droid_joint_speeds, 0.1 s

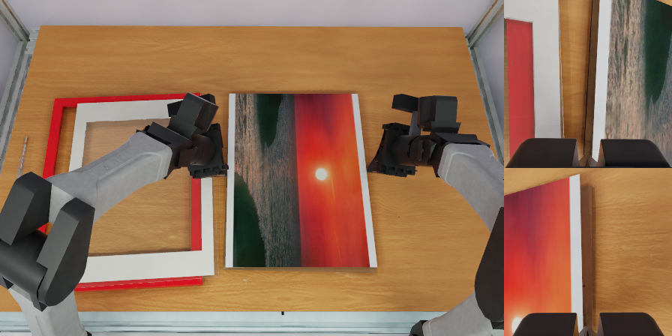R joints -2 102 62 -24 -18 7, 367 -264 38, 44 30 -85, -2 -94 -34, 0. L joints -29 113 75 -23 7 -36, 360 52 29, 35 -34 -87, 3 -93 37, 0. Camera 18 5 843, 40 -1 -92, 0 -100 2

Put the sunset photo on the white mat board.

[0.05, -0.19, 0.30, -0.48, 0.00, 0.05, 1.00, 0.05, -0.19, 0.26, -0.50, 0.05, 0.04, 1.00]
